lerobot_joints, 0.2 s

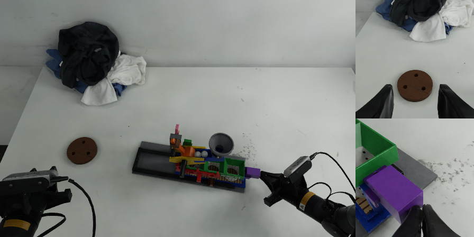R joints -21 102 -17 -63 -57 11, 309 -239 53, 69 52 -50, 59 -80 -1, 0. L joints 8 31 -29 -2 26 2, 233 318 257, 91 12 -40, 12 -99 -4, 35. Camera 18 25 774, 57 0 -82, 0 -100 0
{"right_j1.pos": -21.3, "right_j2.pos": 102.3, "right_j3.pos": -17.2, "right_j4.pos": -63.2, "right_j5.pos": -57.1, "right_j6.pos": 10.7, "right_grip.pos": 0, "left_j1.pos": 7.8, "left_j2.pos": 30.9, "left_j3.pos": -28.6, "left_j4.pos": -2.5, "left_j5.pos": 25.6, "left_j6.pos": 2.2, "left_grip.pos": 35}

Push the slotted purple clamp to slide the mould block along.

{"right_j1.pos": -18.6, "right_j2.pos": 101.4, "right_j3.pos": -16.8, "right_j4.pos": -60.7, "right_j5.pos": -56.4, "right_j6.pos": 10.1, "right_grip.pos": 0, "left_j1.pos": 7.8, "left_j2.pos": 30.9, "left_j3.pos": -28.6, "left_j4.pos": -2.5, "left_j5.pos": 25.6, "left_j6.pos": 2.2, "left_grip.pos": 36}
